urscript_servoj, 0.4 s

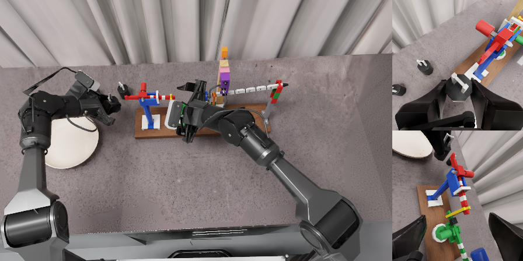R joints 39 100 -96 13 34 -58, 404 48 206, 58 60 -56, 79 -24 56, 90. L joints 13 100 -92 -42 64 67, 446 246 159, 50 -49 -71, -70 -72 1, 34. Camera 2 9 852, 45 -1 -89, -3 -100 0
servoj([0.6834, 1.7455, -1.6677, 0.2324, 0.5864, -1.0192]) # right
rq_move(25) # right
servoj([0.2286, 1.7397, -1.6029, -0.7323, 1.1170, 1.1639]) # left
rq_move(168) # left

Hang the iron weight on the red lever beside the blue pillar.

servoj([0.7546, 1.8573, -1.7749, 0.0106, 0.4840, -0.9578]) # right
servoj([0.1977, 1.7313, -1.5947, -0.7274, 1.0824, 1.1319]) # left
rq_move(255) # left
